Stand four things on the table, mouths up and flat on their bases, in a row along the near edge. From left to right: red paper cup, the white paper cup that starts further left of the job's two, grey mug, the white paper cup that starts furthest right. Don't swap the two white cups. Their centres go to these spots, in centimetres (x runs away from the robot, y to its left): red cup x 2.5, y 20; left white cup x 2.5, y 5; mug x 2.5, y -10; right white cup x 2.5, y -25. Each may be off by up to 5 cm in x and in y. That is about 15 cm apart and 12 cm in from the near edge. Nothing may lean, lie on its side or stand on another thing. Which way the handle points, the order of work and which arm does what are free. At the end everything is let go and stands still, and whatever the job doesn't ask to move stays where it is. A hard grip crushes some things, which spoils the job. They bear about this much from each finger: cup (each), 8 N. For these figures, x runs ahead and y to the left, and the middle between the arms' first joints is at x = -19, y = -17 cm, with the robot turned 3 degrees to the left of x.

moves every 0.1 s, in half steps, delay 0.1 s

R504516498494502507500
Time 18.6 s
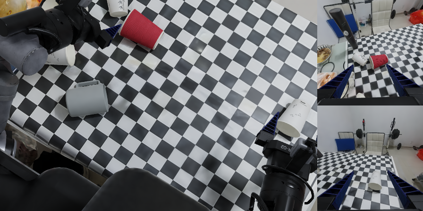C579 R587725283537529588592499462104e539714160 L470725353557560557569503428104e404710263

R507530497487506514500
R514556492477512527493
R518574490469516535494e545508548
R522578490468518536500e553506558
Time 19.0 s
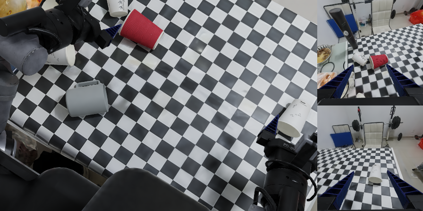C579 R588734281537546581589507456100e542715165 L470725353557560557569503428104e404710263

R522574490467518534500
R517554493476514526500
R511534500485510515500
R504518498492506508500
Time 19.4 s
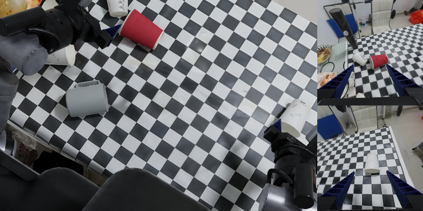C579 R592747279533568566581515444099e550716176 L470725353557560557569503428104e404710263

R501504502e512496503
Re512496497
hold
hold
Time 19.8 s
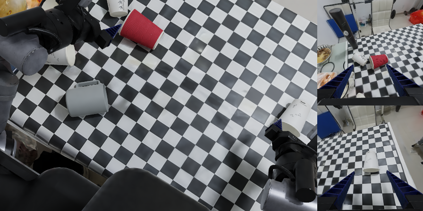C579 R592749279533570564580516442099e552716178 L470725353557560557569503428104e404710263

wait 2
R507520512
R517540523
R521558534
R523564542
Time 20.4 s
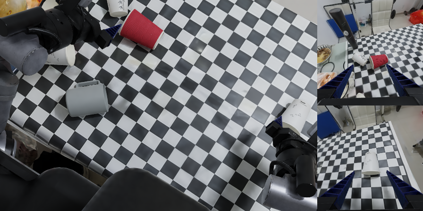C579 R595754283533570564580516442098e552716180 L470725353557560557569503428104e404710263

R518562542e519496533
R519554538e522494532
R515536524
R508522514
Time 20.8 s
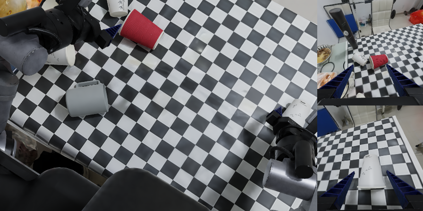C579 R598765291532570564580516442098e555715186 L470725353557560557569503428104e404710263

R503512507499500498466
R502506504499500498466
R501502502500500500478e511496500
R501500502500500500495e513496499
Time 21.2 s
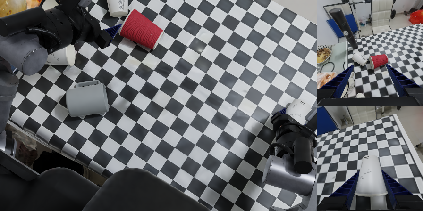C579 R599767292533570564580516442068e555715188 L470725353557560557569503428104e404710263

hold
hold
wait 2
R496486495499500503500
R491472493500500504500
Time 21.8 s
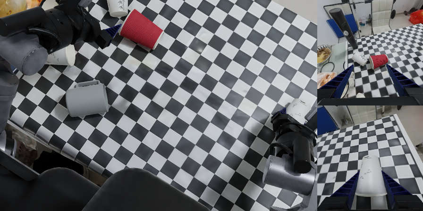C579 R599767292532570563580516442066e557714187 L470725353557560557569503428104e404710263

R471454484501508522500
R453450472500514539500
R451454471500514539500
R455468472500512535500
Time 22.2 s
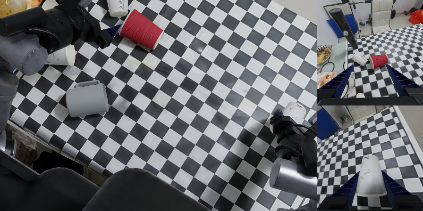C579 R592759288522576561571530437066e558714187 L470725353557560557569503428104e404710263

R473484483500506520500
R494494496
hold
hold
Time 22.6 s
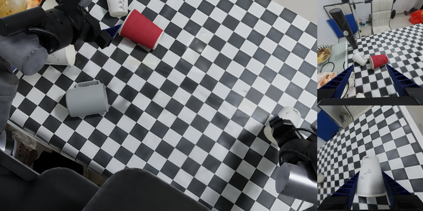C579 R588756285516579560565538434066e557714186 L470725353557560557569503428104e404710263

R478492490497506514500
R457486477495512528500
R429478461492520547500
R407478447487528560500
R400484441481530563500e500500489
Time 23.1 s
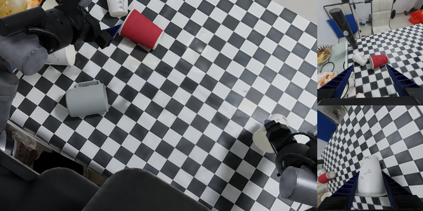C579 R576754279500584554545548425066e556715187 L470725353557560557569503428104e404710263

R399490439477530562500e503498481
R402500434470528557500
R399504437468530557500
R400510441465530555500e481506482
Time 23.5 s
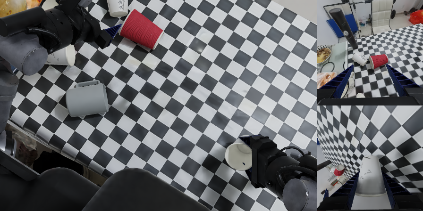C579 R554752266472587541504544410066e553716185 L470725353557560557569503428104e404710263

R404516439461528552500e488502472
R417526444462522543500
R425530454464520537500
R444534466473514527500e497498477
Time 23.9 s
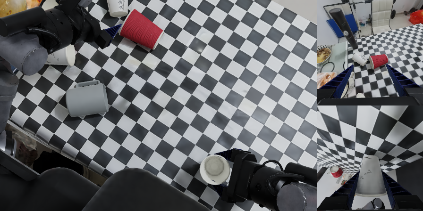C579 R536756255449582526474515405066e548717181 L470725353557560557569503428104e404710263

R458538473479508518500e508496473
R479534483488504507500
R488526492
R498514496e513494486
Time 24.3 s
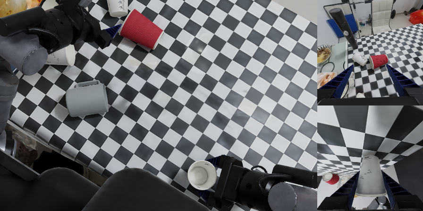C579 R529762250442579520468500405066e548717178 L470725353557560557569503428104e404710263

R497504497e516494487
R500502496
hold
hold
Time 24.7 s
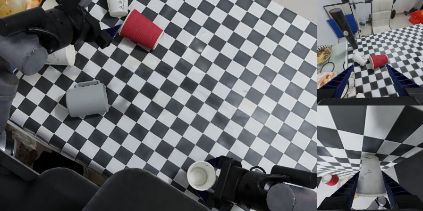C579 R529763250442579519468500405066e550716177 L470725353557560557569503428104e404710263

hold
hold
R500498500500500500532 L495508483496504511500
R500498500500500500532 L489516465494508520500
R506484498500500500520e533486486 L484528433488516538500
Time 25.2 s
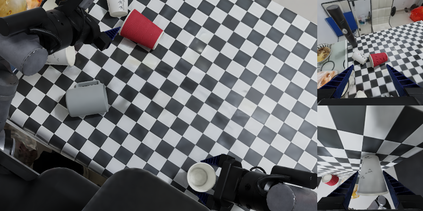C579 R529763250442579520468500405085e551716176 L469726351555564555568505426104e403709264

R509470496e547480482 L475542406481520552500
R515442495 L474544394477526558500
R516416497 L475542393476530556500
R519420498e555472496 L474542394472534551500e480442570
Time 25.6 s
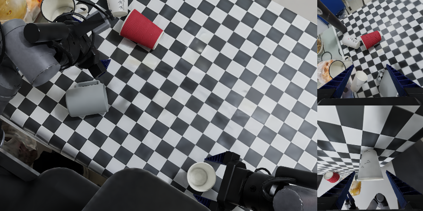C579 R530755249441578519468499405096e558713174 L463735332533587536551516416104e399703272

R515436500e560466492 L474542394469534550500e487434575
R508468499 L469542402469534548500
R503490501 L475540408466534543500
Re527480486 L477528438475522533500e516442563
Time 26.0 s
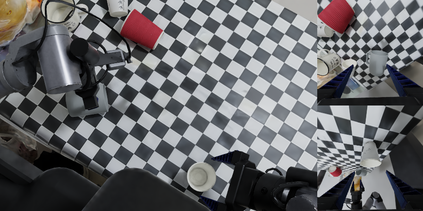C579 R532744248442579519468500405096e566708174 L458744310506599509524508403104e397692285

Re537472484 L483518461484514522500e516460543
L493508483493508509500
L498502496
hold
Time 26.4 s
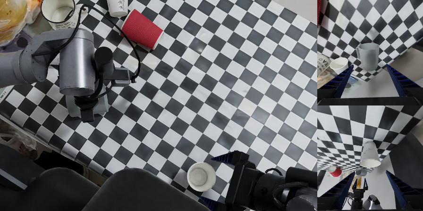C579 R532744248442579519468499405096e570705172 L455747302494600499515500401104e400685293

hold
hold
hold
hold
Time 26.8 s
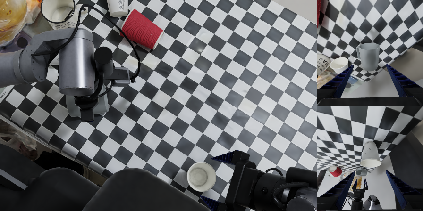C579 R533744248442579520468500405096e570705172 L455747302494600499515500401104e400685293

hold
hold
L498530501
L496560502500498500500
L491580493
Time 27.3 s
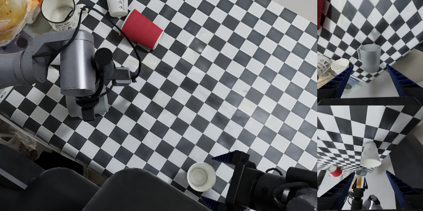C579 R533744248442579520468500405096e570705172 L455750303494600501514501401104e400685293

L491580493e494498496
L492560492e494486507
L491534500
L496516502500500500472
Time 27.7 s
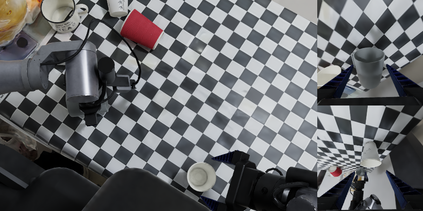C579 R533744248442579520468500405096e570705172 L454764302494600499515500401104e399686291

L497510499498500501472
L497506497498498501482e501490506
L497504499498498501495e499490507
L497504499500500500495
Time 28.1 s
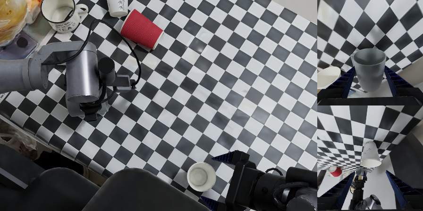C579 R533744248442579520468500405096e570705172 L454765303494600499515500401081e399685292

L497504497500500500495
L497504497498500501505
L497504497
L497504497
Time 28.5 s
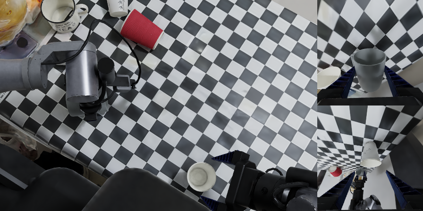C579 R533744248442579520468500405096e570705172 L454765303494600499515500401081e398684292

L497504497
L497504497
L497504497
L497504497
L497504497
L497504497
L502486495498500494500
L508468494497502488500
L526454495497502464500
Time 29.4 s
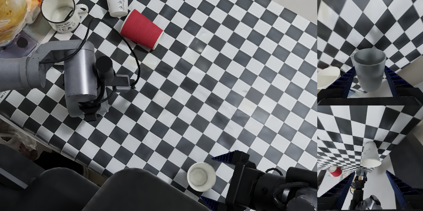C579 R533744248442579520468500405096e570705172 L455763302497600498515499401081e396682291

L541452493496502445500
L535460489497500447500
L534470488497496453500
L517486488496496476500
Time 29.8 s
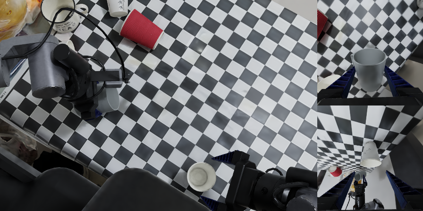C579 R533744248442579520468500405096e570705172 L463754301532595496511492401081e384672285

L499498498498498494500
hold
hold
hold
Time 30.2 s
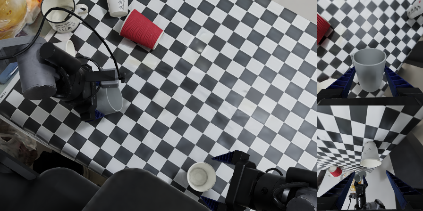C579 R533744248442579520468500405096e570705172 L464753300539592495512490401081e380670281

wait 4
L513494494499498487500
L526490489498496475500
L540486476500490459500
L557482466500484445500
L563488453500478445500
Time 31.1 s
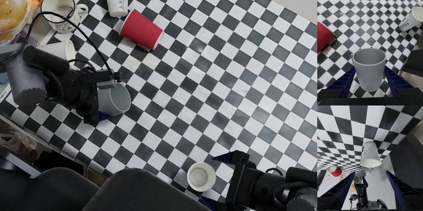C579 R533744248442579520468500405096e570705172 L472750298559580498514487402081e376671273

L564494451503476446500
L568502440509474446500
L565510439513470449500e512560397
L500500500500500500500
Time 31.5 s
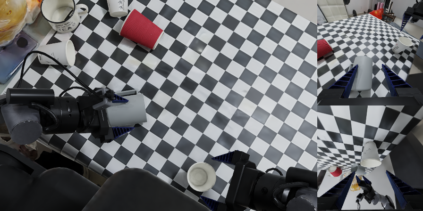C579 R533744248442579520468500405096e570705172 L486748288585550515525487404076e373681253

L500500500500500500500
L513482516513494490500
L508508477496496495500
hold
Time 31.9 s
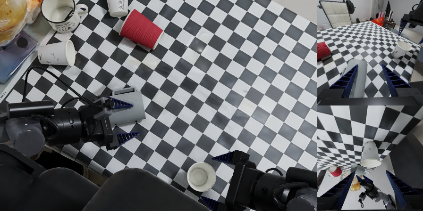C579 R533744248442579520468500405096e570705172 L488748287587545518527487404076e374684247

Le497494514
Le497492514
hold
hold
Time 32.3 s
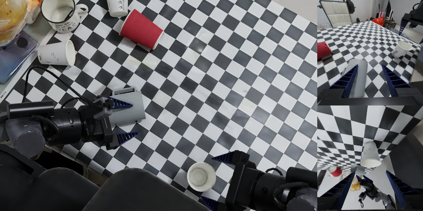C579 R533744248442579520468500405096e570705172 L488748287587545518527487404076e374684248

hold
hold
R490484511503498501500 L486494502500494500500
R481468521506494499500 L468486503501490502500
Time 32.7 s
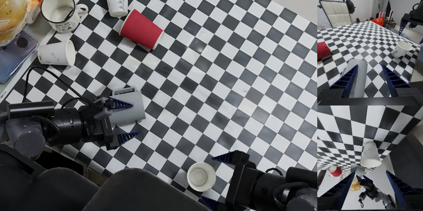C579 R532744249442579520468500405096e571705173 L488748287587545519527487405076e374683247

R452460551516482497500e528490555 L438476503501482506500
R430460576524470496500e528490584 L415466506500476509500
R418478588528464494508 L410464504499474507500
R414498594531464495508 L412464503501476506500
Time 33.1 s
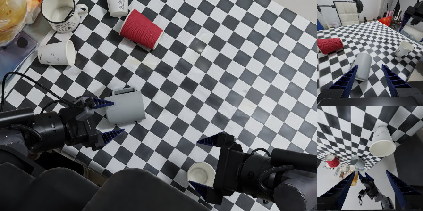C579 R522736261440577521482513402098e573704185 L475743288582548531541489409076e370672238

R410512594529466496505 L435476500501484506500
R412522595526468495500 L455484498500490504500
R418528588524472496500 L480492500
R425530583521476498500 L494500496e500492496
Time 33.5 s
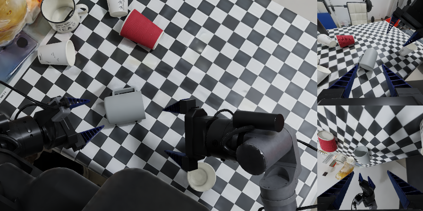C579 R504739280437575523507534406103e567706205 L463738289577551540550491414076e366656237

R445524559512484497500 L500500500
R463518540506490498500
R485512520
R496504506
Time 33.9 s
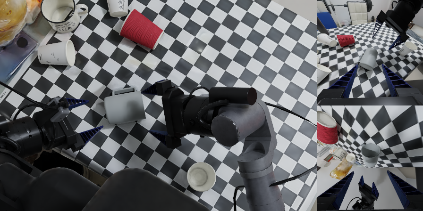C579 R494743291436574522517542411103e560706216 L463738289576551540551491414076e366655237

hold
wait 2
R485526505502504499500
R469548509502506499500
R449568509
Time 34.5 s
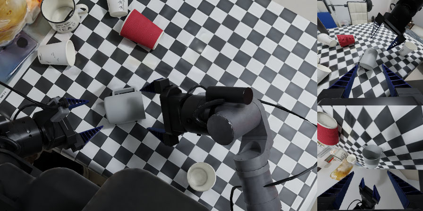C579 R492746293437574524516543411103e558706217 L463738289576551540551491414076e366655237

R444574518
R446570517e475498524
R454564515e483492527
R472544510
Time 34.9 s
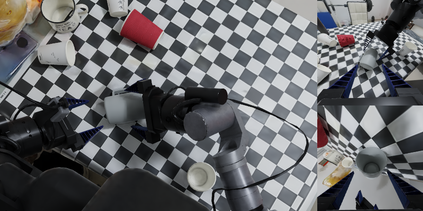C579 R481759297437573525515543411103e551708219 L463738289576551540551491414076e366655237

R480528504
R489512505500500500472
R494508502500500500472e514488512
R498504501500500500482e517488510
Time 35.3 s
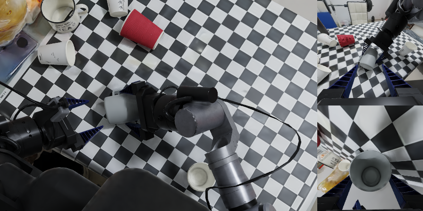C579 R477764298436573525515543411087e549707222 L463738289576551540551491414076e366655237

R504506498499500498495
R502504499497500499495
R502504499497500499495
R503504497499500498505
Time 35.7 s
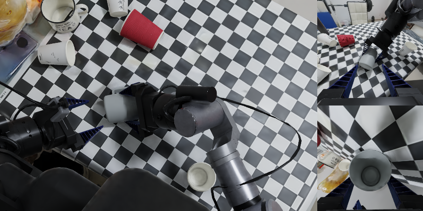C579 R477764298437573525515543411080e551706223 L463738289576551540551491414076e366655237

R503504497
R501504497
hold
hold
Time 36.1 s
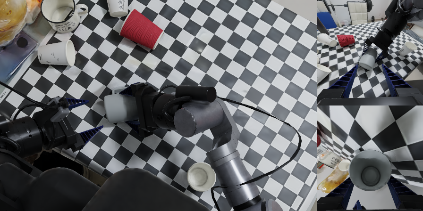C579 R477764298437573525515543411080e551706223 L463738289576551540551491414076e366655237

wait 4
R503488497502498499500
R504472494504496498500
R508452488522480495500
R509442485540464491500
R511452484542462491500e549480492
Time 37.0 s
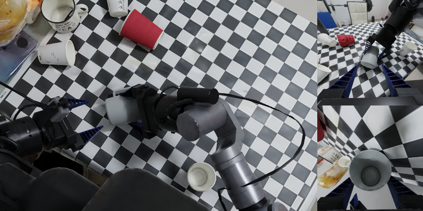C579 R479759296437574525525550417080e555705222 L463738289576551540551491414076e366655237

R506462484537466490500e543480492
R503478492522482495500
R496486500507496501500
R494492502
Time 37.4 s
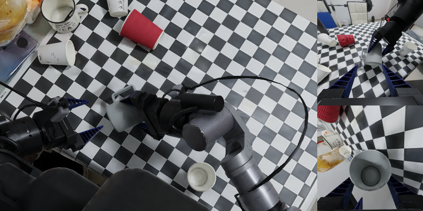C579 R481754293436572528542563434080e562703220 L463738289576551540551491414076e366655237

R494492502
R495490504
R495490504
R497494503
R498496501
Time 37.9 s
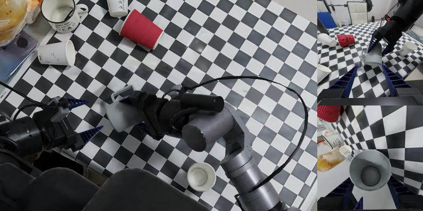C579 R481754293436571528542563435080e562703220 L463738289576551540551491414076e366655237

hold
hold
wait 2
R506492493513486494500
R512486486528474490500
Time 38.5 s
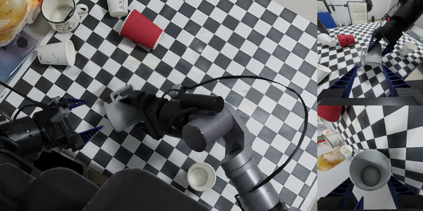C579 R481753293436571529543565437080e563703219 L463738289576551540551491414076e366655237

R519482474547458484500
R523482464562446477500
R527486458567442473500
R524490455567440473500
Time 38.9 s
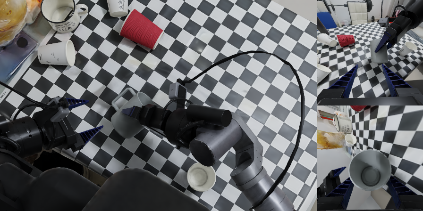C579 R486749288435568534566573482080e570700214 L463738289576551540551491414076e366655237

R527498456566442471500
R527504456568444471500
R525512457565446470500e530490439
R523518457563450470500e526490439
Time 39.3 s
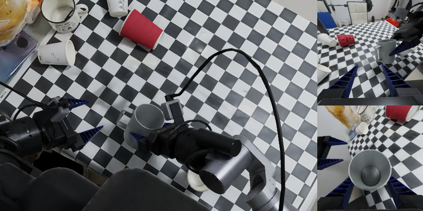C579 R492749280434564540574549545080e579696204 L463738289576551540551491414076e366655237

R519522463556456474500
R518528466550462474500
R512534473538472481500
R509540476525480487500
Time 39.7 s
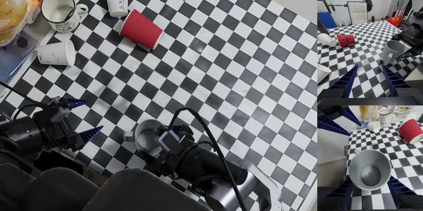C579 R496753274433559545561509579080e583694194 L463738289576551540551491414076e366655237

R508536488512490493500
R506532493
R503518497
R498508496
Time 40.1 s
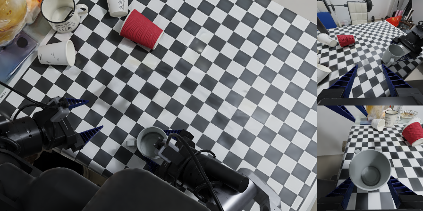C579 R497759272433558545556500583080e584694192 L463738289576551540551491414076e366655237

hold
hold
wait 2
R501500497499500498524 L506510493501512506500
R501500497499500498524 L512522486499522513500
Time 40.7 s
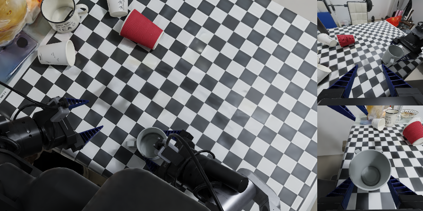C579 R497760271433559545556500583084e584694192 L463738288577552538550491414076e366656237

R507484495500500500516 L504542494502538530500e502540514
R514472492 L494556502505548541500
R519442489 L467552538511542552507
R520416487 L443546564514536557507
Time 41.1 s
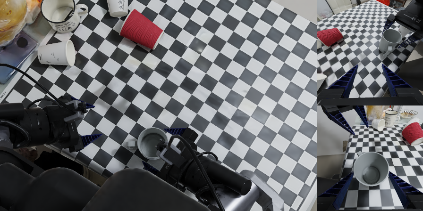C579 R499756270433559545556500583103e586691191 L461748287569570518525500403077e367662243

R516418491 L429526592518522557505
R512432493 L422512608521512554500
R507462497 L425496613523504549500
R503488501 L424486616524498546500
